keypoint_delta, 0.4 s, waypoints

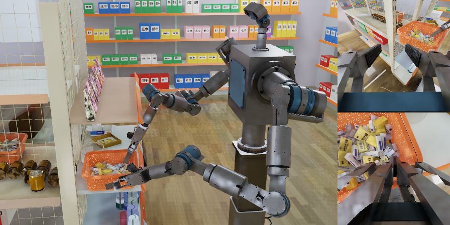R -206 832 1605, -43 90 9, 22 1 97, 0. L -208 738 1235, -67 50 55, 63 0 77, 63. Base. Camera 886, 0 34 94, 100 0 0

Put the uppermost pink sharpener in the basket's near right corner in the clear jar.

R502502481499498514503498512 L500499500497502495504502501 B500500500
